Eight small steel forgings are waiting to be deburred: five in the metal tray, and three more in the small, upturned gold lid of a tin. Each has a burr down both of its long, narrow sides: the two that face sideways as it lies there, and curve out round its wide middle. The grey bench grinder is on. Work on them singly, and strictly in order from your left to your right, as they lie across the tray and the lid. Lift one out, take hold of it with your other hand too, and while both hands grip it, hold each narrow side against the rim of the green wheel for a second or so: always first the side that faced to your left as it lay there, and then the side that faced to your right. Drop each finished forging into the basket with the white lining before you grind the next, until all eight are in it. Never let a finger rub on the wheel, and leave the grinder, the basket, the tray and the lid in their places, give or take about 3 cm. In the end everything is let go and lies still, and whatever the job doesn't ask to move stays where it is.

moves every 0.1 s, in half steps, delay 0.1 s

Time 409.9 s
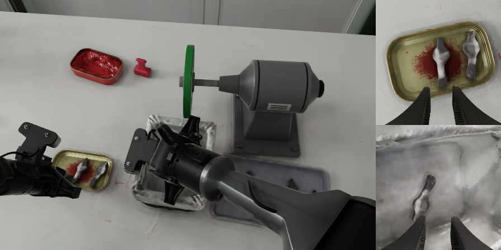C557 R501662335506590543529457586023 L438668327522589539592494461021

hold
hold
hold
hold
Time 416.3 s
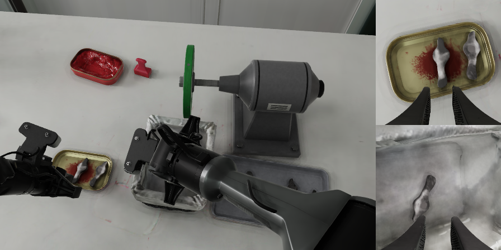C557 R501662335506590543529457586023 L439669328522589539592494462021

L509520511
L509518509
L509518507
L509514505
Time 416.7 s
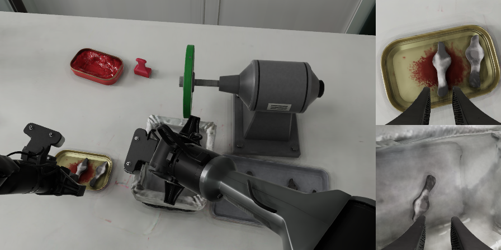C557 R501662335506590543529457586023 L439672329523589540592492463021

L509514505
L507516505
L507514505
L506508501
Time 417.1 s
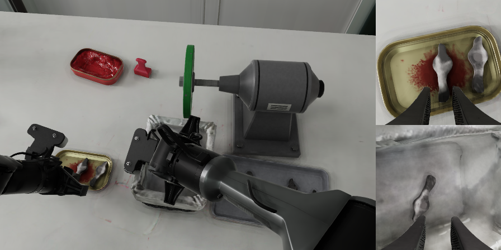C557 R501662335506590543529457586023 L440675330523589540593493463021

L506504499
L506502499
L506502497
L506502497
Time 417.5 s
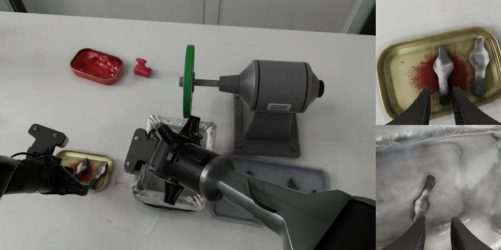C557 R501662335506590543529457586023 L440675331523589540593493463021

L504502498
hold
hold
hold
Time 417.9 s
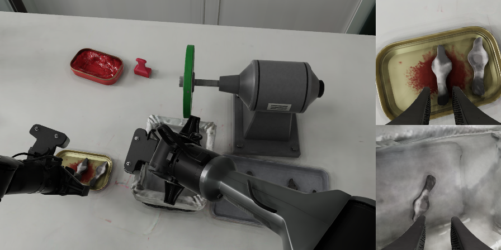C557 R501662335506590543529457586023 L440675331523589540592493462021

hold
hold
hold
hold
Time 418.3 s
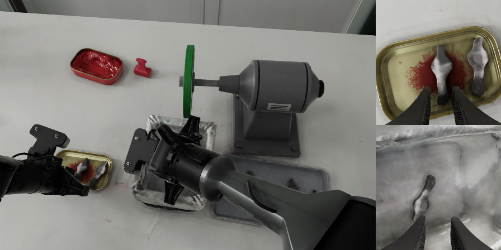C557 R501662335506590543529457586023 L440675331523589540592493462021

L500506500
L502512500
L502514500
L502512500
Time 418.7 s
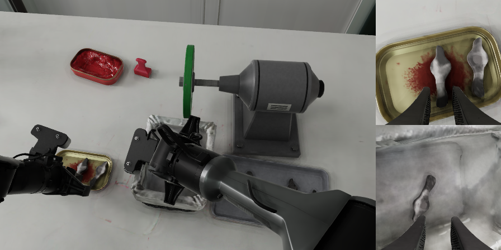C557 R501662335506590543529457586023 L441676331524589540592492462021

L500510500
L500510498
L500510498
L500508498
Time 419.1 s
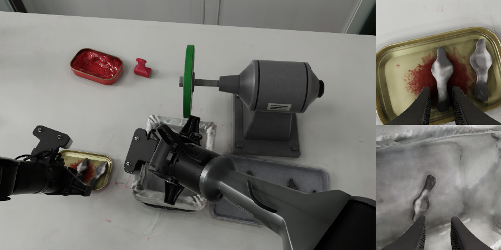C557 R501662335506590543529457586023 L441678332523589540592493462021

L500506498
L500504496
L500504496498500502479
L500504496498500502479
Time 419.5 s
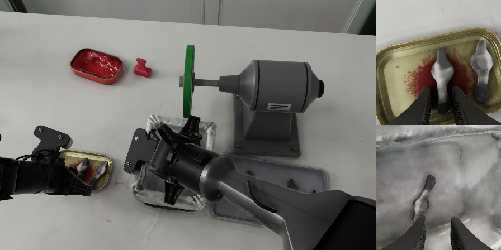C557 R501662335506590543529457586023 L441678332523589540592493462016

L500504496498500500490
L500504496498500500490
L500502496498500500490
L500502496
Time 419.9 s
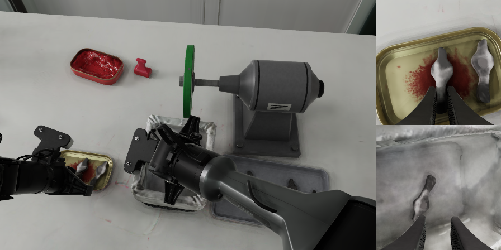C557 R501662335506590543529457586023 L441678332523589540592493463011

L500502496
L500502496
L500502496
L500502496
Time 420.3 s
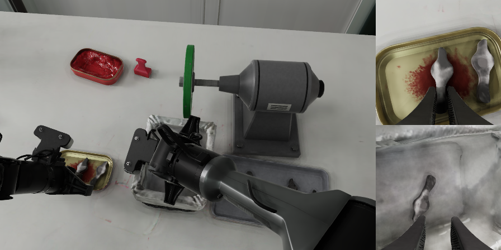C557 R501662335506590543529457586023 L441678332523589540593493463011

L500502496
hold
hold
hold
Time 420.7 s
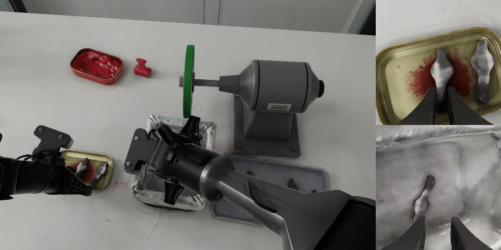C557 R501662335506590543529457586023 L441678332523589540593493463011

hold
hold
hold
hold
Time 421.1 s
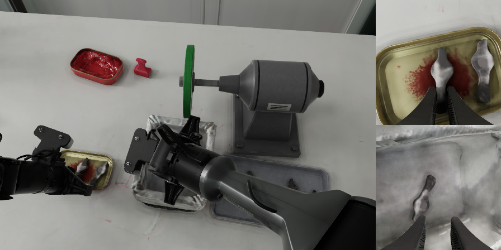C557 R501662335506590543529457586023 L441678332523589540593493463011

hold
hold
hold
hold
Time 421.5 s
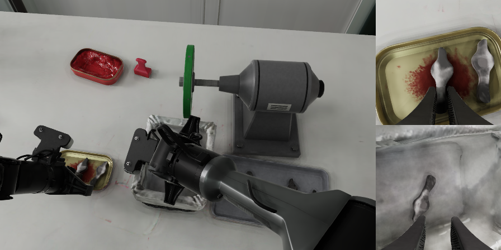C557 R501662335506590543529457586023 L441678332523589540593493463011

hold
hold
hold
R498488502 L501490506504500500490
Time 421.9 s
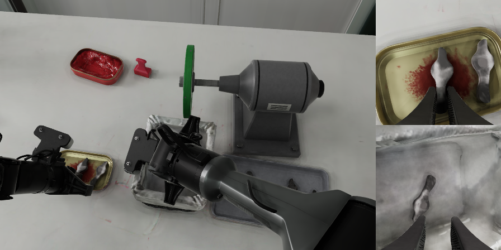C557 R501662335506590543529457586023 L441678332523589540593493463011

R496476504 L503478510508500499490
R498460504 L503476512510500499490
R500450502494498499500 L503474514512500499490
R510450495486494501500 L508454519512502497490
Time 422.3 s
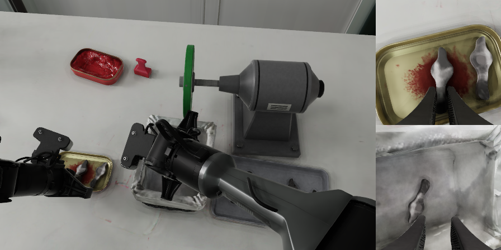C557 R499659336505590544529457585023 L441678330523589540592493462011

R519452492481492506500 L514434523512504495490
R527464489477490510500 L535418527512514495490
R527474489475488513500 L553408531514528495490
R519482490483490510500 L545426528514524495490
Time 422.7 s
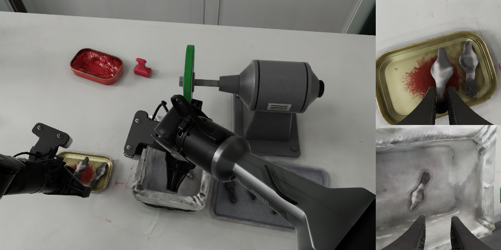C557 R502653335500594534527467590023 L443672331526588540590493457011

R517486490485490512500 L551434523514528495490
R517486490486488516500 L563434522516534494490
R517486490484486518500 L574424521517542494490
R517490490482484520500 L578420516519546494490
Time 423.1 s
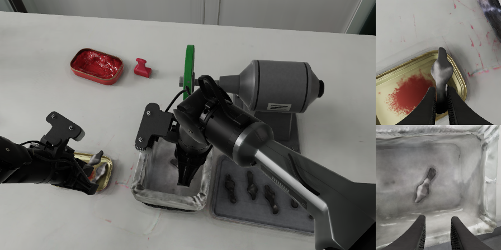C557 R504650335491596526524477594023 L451665331534586537581493442011

R517492488484484522500 L578420516519548494490
R515494488484484524500 L576420518519548494490
R513492493489484525500 L577422522520550496490
R510490495491484527500 L577428522518550496490
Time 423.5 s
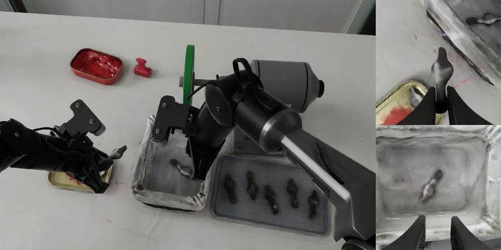C557 R506649334478596517518487598023 L463657332545584531563495422011

R508488499493484527500 L577436526516550498490
R506486503495486529500 L575442528514548499490
R507484507499486528500 L576448532514548499490
R509484507499488530500 L576452532512548499490
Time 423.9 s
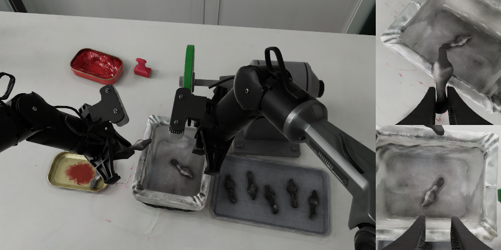C557 R507647336462592511512493599023 L474650334553582521539498408011

R509484511503490530500 L572458535512546501490
R507484511503492526500 L566464533512542501490
R505488508504494520500 L551468529510532499490
R505488508504494518500 L543472526510526499490
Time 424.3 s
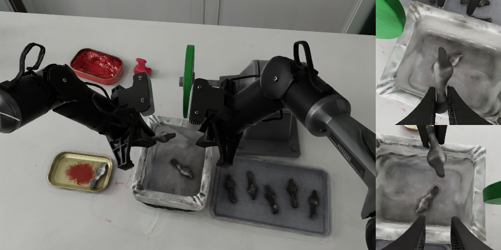C557 R508645339448585511509492599023 L485648339555583509515501401011

R505492506504496516500 L536474522510522497490
R507494505501498514500 L534474523510520497490
R504496504501498510500 L530474521508518497490
R504498500501498506500 L524472518508512497490
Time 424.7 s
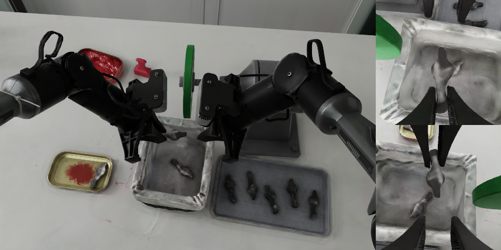C557 R509643341442581512507490599023 L489648341555583503503502400011

R504500500501498506500 L522472516508510497490
R504500502501500508500 L524474516508512497490
R504498504501500508500 L526474517510514495490
R506498503499500508500 L526474517510514495490
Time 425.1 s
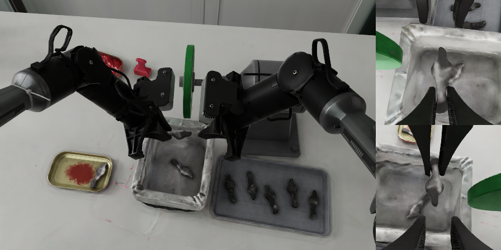C557 R509642342440579513507489599023 L492649342554584500497502400011

R504500502499500506500 L520474516508510495490
L515472512508506495490
R502504498 L511472511508502495490
R502506496 L511470511508502495490
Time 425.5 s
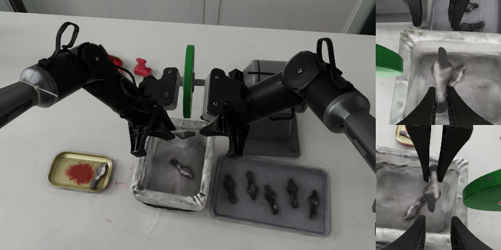C557 R510641342438577514508488599023 L493649343554584498493502400011

R502506496 L511470513508502495490
R502506496 L511470513508502495490
R500504498 L509476509506500495490
L504484504
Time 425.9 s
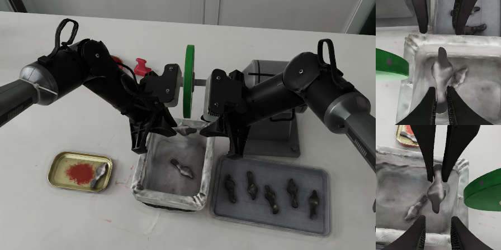C557 R510642342437577514508488599023 L494647344555583499492504400011

L502490502
L502490502
L502492502
L502494500
